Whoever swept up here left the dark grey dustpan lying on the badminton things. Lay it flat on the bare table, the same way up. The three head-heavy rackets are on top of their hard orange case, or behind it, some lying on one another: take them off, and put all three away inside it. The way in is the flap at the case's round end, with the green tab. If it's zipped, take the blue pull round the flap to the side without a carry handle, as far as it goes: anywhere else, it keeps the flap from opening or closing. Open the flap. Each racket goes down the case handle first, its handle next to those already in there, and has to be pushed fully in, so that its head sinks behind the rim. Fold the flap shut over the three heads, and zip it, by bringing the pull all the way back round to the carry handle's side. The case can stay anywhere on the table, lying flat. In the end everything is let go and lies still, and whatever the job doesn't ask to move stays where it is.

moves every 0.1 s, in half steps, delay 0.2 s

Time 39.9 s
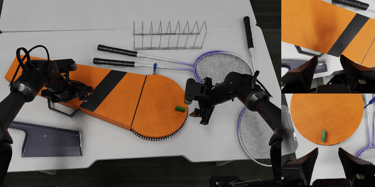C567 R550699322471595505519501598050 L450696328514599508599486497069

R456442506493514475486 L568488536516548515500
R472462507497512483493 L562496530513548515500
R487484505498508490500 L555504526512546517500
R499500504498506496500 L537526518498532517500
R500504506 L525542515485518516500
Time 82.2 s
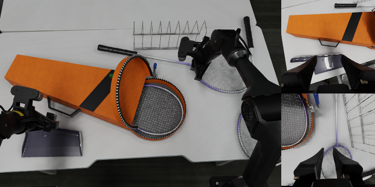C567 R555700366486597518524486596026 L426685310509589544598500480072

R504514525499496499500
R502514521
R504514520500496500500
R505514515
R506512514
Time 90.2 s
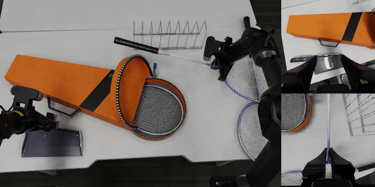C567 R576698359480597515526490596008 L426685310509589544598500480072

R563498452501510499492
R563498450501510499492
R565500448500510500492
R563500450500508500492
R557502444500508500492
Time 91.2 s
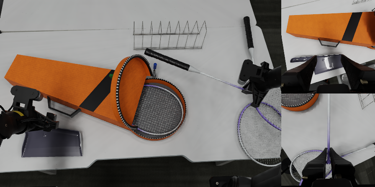C567 R599696333481597515539494592008 L426685310509589544598500480072

R543508431503512500492
R541508429501512499492
R540506431501510499492
R520504431498500487492
R502502433494488480492
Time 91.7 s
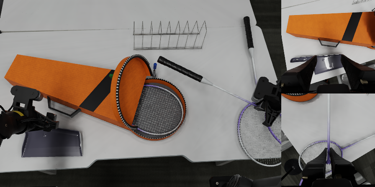C567 R608697317482597517546493589008 L426685310509589544598500480072

R481502441489478471492
R468504449485472464492
R463508482487470466492
R465512511490470469492
R463516531496474477492
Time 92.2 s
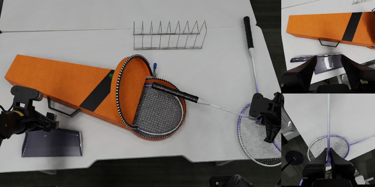C567 R603696306496600509531493595008 L426685310509589544598500480072

R457520537499480483492
R443530532500488494492
R432538527500494503493
R426540521500498506492
R422536523502502507492
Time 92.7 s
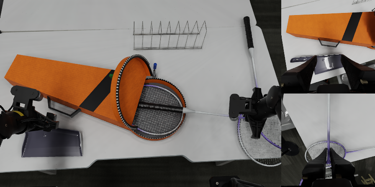C567 R592699311503600508517492598008 L426685310509589544598500480072

R416532523503502508492
R416528523503502508492
R413526523502502507492
R413524523500504506492
R416522523500504506493
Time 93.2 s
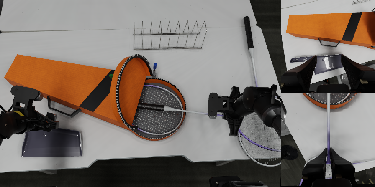C567 R576704314498600509517492598008 L426685310509589544598500480072

R413516529
R411512532
R412512533
R412512533504502501492
R412512533
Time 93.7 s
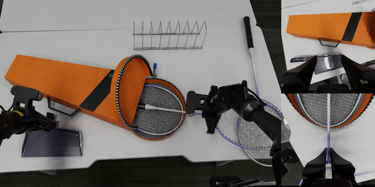C567 R558707317496600507518494598008 L426685310509589544598500480072

R413512531
R412512530504500501492
R412514530
R412514530
R410514529506500503492
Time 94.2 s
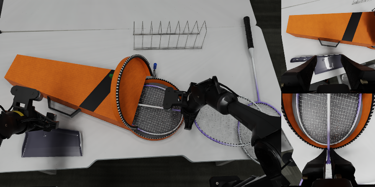C567 R541710321495600507519494598008 L426685310509589544598500480072

R415514527
R423516524
R439514522
R451512517503500500492
R459510514
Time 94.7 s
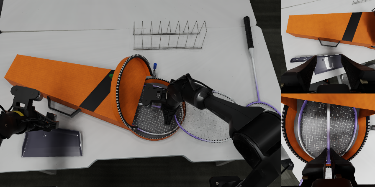C567 R525712325494599509519492598008 L426685310509589544598500480072

R465510511501498501492
R476510508
R479510508
R478508506
R475508507
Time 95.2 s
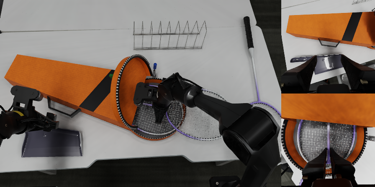C567 R520713326493599510519492598008 L426685310509589544598500480072

R476508505
R476508505
R479508505
R485506505
R492506503
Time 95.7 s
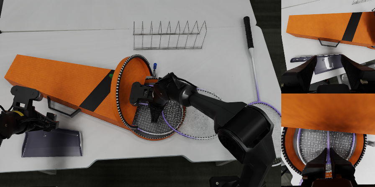C567 R516714328492599510519491598008 L426685310509589544598500480072

R494506503
R494506503
R494506503
R496504502
hold
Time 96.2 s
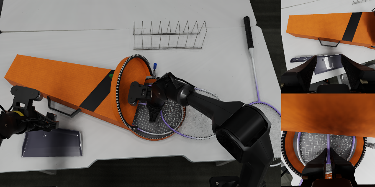C567 R515714328492599510519492598008 L426685310509589544598500480072

hold
hold
hold
hold
R500500500501500501523
